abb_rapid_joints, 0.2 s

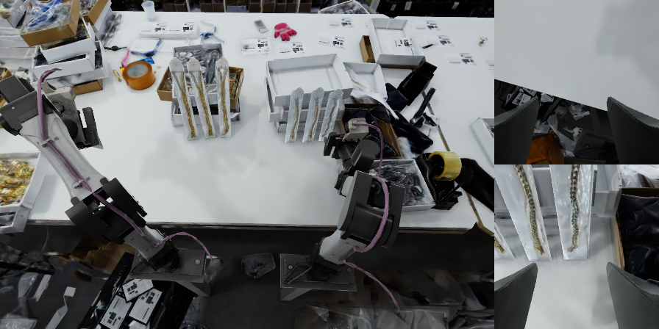R joints -20 91 31 50 -26 -4, 416 -299 124, 98 13 -16, 13 -99 0, 70. L joints 47 89 103 -76 14 23, 239 445 270, 48 17 -86, 34 -94 1, 70. Camera -153 -22 878, 51 3 -86, 5 -100 0
T_ROB_R: MoveAbsJ [-19.6,91.0,30.5,50.2,-26.3,-4.5], vmax, fine, tool0;
T_ROB_R: g_MoveTo 69.8;
T_ROB_L: MoveAbsJ [46.7,88.6,102.8,-76.4,13.7,23.4], vmax, fine, tool0;
T_ROB_L: g_MoveTo 69.6;

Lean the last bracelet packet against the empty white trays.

T_ROB_R: MoveAbsJ [-21.4,87.2,29.0,49.3,-29.0,-4.8], vmax, fine, tool0;
T_ROB_R: g_MoveTo 70.2;
